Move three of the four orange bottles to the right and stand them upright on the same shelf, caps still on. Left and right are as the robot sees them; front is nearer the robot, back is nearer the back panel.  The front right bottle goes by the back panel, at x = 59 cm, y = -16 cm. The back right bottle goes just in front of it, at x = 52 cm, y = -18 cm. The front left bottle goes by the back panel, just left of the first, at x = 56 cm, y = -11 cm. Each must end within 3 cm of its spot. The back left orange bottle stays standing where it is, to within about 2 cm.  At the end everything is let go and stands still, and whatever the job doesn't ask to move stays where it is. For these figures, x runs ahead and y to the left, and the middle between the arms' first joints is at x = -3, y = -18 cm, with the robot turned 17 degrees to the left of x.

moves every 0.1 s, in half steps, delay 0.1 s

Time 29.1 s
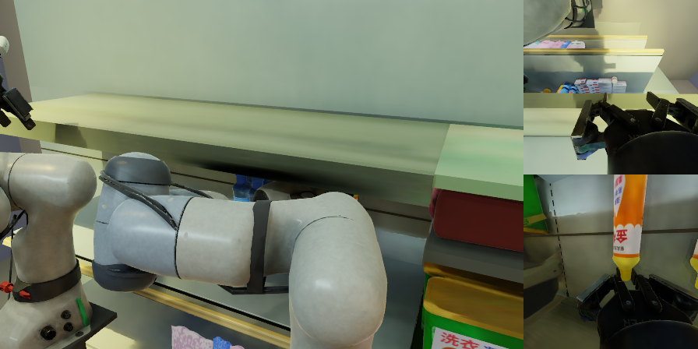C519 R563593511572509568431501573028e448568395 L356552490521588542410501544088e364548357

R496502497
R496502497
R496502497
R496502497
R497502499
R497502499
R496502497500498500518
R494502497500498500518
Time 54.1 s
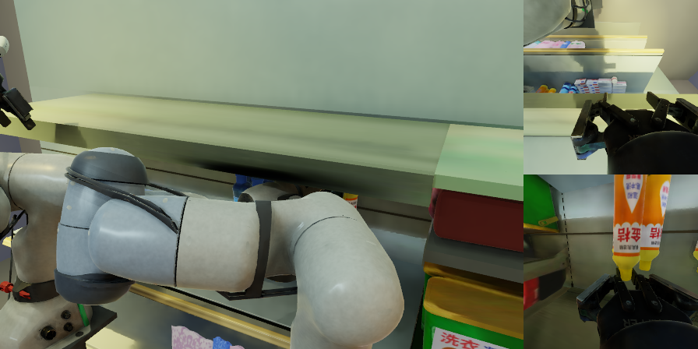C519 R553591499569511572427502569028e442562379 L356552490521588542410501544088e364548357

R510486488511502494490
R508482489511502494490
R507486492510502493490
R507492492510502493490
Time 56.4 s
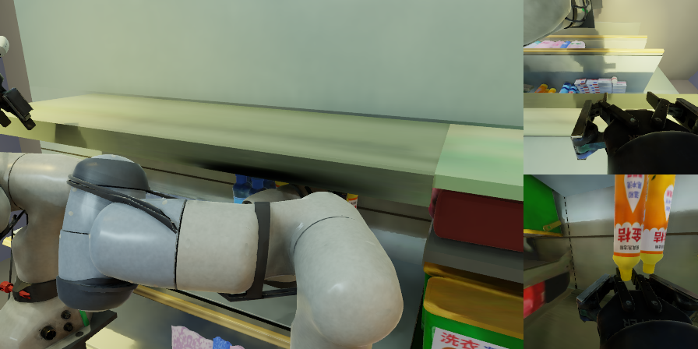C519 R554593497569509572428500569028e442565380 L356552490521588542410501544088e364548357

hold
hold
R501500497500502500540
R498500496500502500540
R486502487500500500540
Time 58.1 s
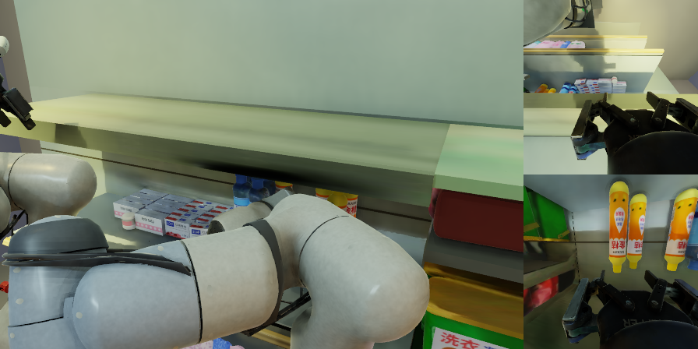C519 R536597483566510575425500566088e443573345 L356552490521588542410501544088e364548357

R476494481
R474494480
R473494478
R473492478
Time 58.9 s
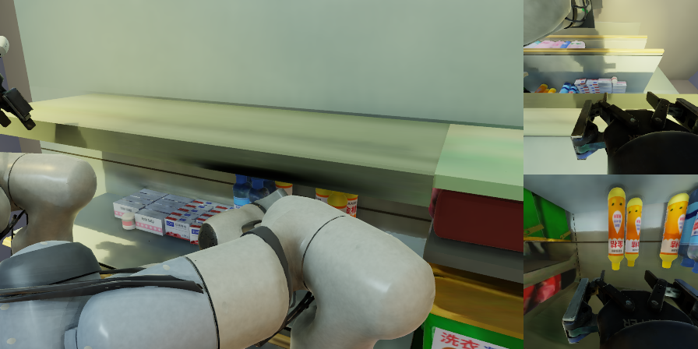C519 R533596480566510575425500566088e446576336 L356552490521588542410501544088e364548357

R492494493
R492496493
R492496493
R492496493
R492496493
R492496493
R492496493
R493498495
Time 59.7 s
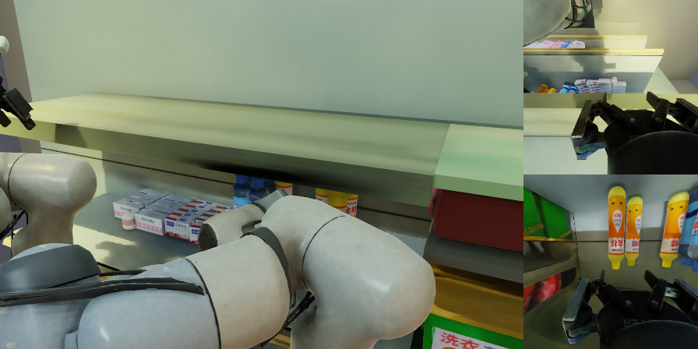C519 R532596480566509575425500566088e446576335 L356552490521588542410501544088e364548357

R494498497
hold
hold
hold
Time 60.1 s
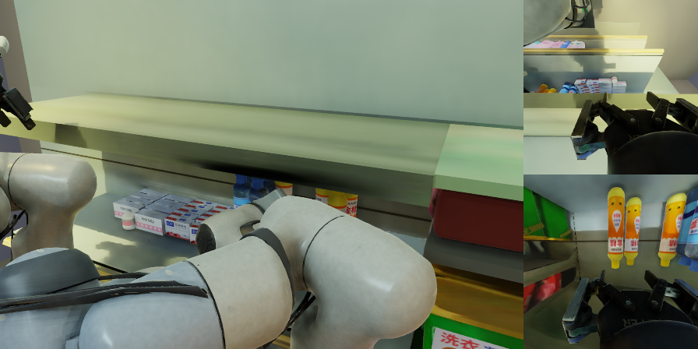C519 R531596479565509575425500566088e447576333 L356552490521588542410501544088e364548357

hold
hold
hold
hold
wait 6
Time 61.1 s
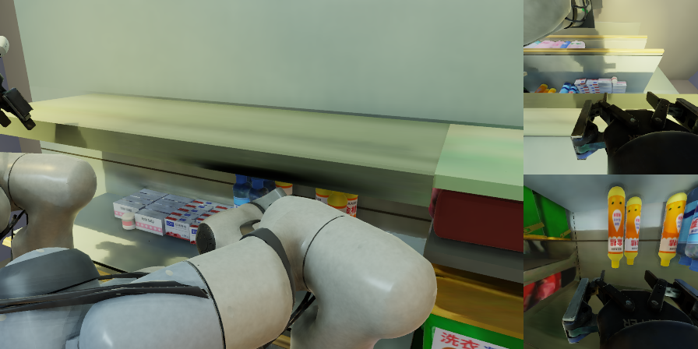C519 R531595479565509575425500566088e447576333 L356552490521588542410501544088e364548357

hold
hold
hold
hold
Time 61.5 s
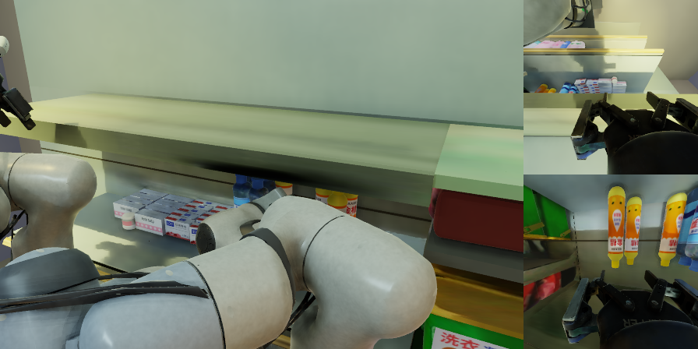C519 R531595479565509575425500566088e447576333 L356552490521588542410501544088e364548357

done
